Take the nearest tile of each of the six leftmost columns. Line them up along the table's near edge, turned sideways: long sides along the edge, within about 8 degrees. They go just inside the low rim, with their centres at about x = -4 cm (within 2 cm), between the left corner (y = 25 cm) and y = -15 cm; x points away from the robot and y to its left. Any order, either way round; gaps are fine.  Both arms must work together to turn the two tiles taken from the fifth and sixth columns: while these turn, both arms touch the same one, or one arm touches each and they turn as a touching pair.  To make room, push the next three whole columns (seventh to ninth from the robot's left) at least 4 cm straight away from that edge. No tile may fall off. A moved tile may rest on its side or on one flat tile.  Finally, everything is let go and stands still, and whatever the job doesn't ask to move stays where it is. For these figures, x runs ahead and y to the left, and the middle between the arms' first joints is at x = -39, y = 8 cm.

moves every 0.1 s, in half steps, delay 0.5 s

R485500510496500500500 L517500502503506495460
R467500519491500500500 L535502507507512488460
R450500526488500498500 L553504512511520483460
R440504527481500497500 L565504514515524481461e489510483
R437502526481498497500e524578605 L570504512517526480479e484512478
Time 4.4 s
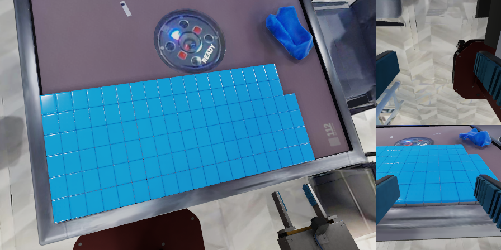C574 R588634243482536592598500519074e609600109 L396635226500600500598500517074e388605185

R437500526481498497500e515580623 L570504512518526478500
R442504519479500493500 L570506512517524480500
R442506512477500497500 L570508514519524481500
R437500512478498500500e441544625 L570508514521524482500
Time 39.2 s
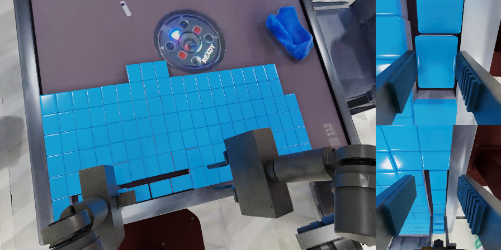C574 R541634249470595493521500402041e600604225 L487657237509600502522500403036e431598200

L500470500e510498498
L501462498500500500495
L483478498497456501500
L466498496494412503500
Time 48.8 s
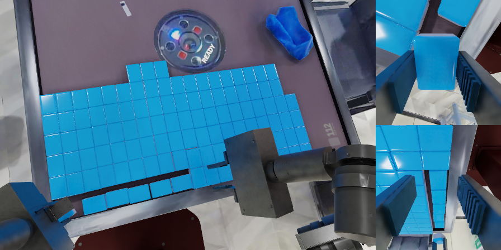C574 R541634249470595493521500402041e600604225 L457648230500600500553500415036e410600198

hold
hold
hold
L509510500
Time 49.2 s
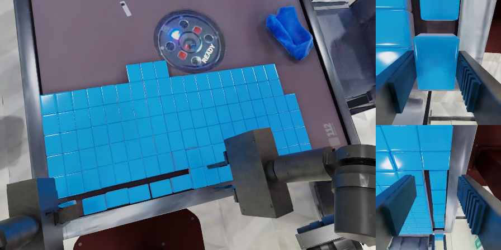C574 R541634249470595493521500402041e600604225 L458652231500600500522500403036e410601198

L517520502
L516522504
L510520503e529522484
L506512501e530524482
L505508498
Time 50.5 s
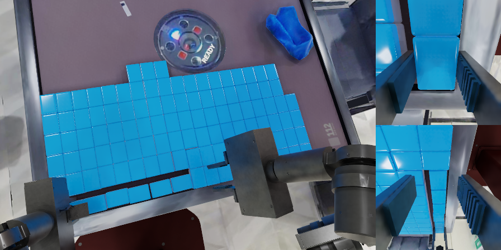C574 R541634249470595493521500402041e600604225 L461658231500600500522500402038e417607193

L489444499
L491448500
L494460499
L496472498e483474520
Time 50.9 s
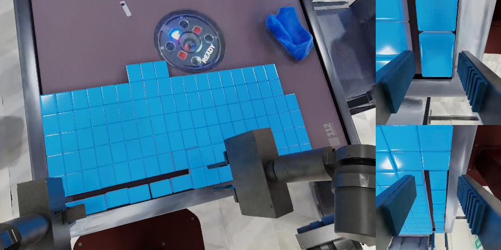C574 R541634249470595493521500402041e600604225 L461651231499600500522500403041e420606194

L498486499e481478515
hold
hold
hold
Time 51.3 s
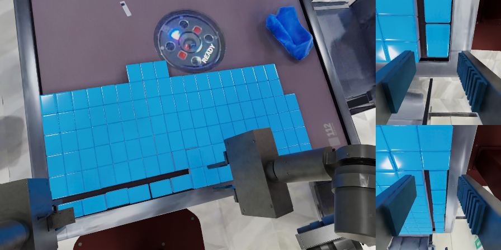C574 R541634249470595493521500402041e600604225 L459641230499600500523500403041e421602198

hold
hold
hold
hold
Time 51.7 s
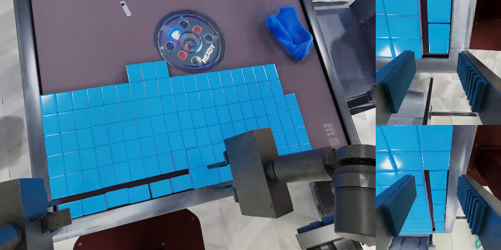C574 R541634249470595493521500402041e600604225 L459636231500600500523500403041e419598200

hold
hold
hold
hold
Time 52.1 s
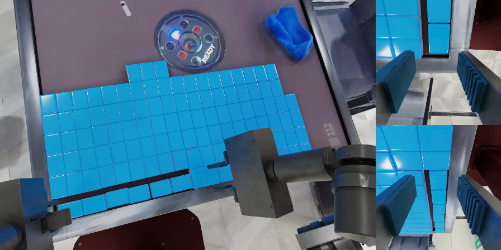C574 R541634249470595493521500402041e600604225 L459636231500600500523500403041e419598200

hold
hold
hold
hold
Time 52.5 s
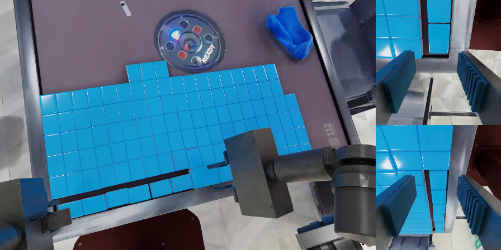C574 R541634249470595493521500402041e600604225 L459636231500600500523500403041e419598200

done
